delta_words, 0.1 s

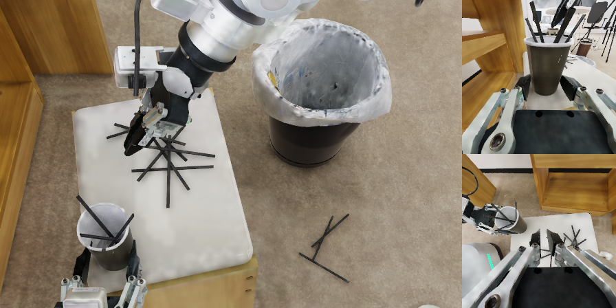R -127 600 373, -57 80 -21, -20 12 97, 13. L -154 682 268, 0 23 97, 100 0 0, 56. Camera 1138, 0 86 52, 100 0 0

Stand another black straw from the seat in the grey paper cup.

R right 11 down 29 away 40 tipaway 5 cw 8 tipright 11 open 1 L right 0 close 5
